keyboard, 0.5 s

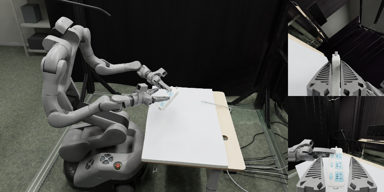R 121 857 1278, 82 17 54, 55 0 -83, 108. L 182 874 1341, 55 -1 -83, -51 -79 -33, 33. Base. Camera 1075, 0 56 83, 100 0 0

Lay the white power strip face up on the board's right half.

R> d18 f24 w13 j1 z2 L> x33
